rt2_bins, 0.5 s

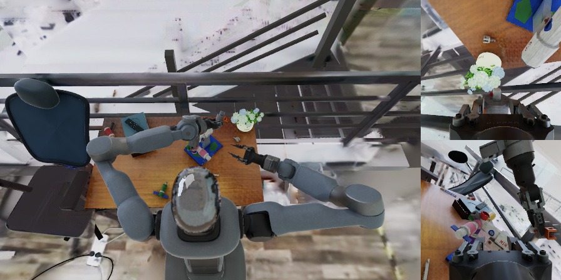R 393 -152 259, 52 81 -28, 80 -33 51, 39. L 551 -97 279, 57 -51 -65, 49 84 -23, 42. Camera -157 -35 1370, 48 -1 -88, -2 -100 0

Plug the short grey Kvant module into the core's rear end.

0 151 120 138 89 71 154 161 129 127 129 128 128 128 255
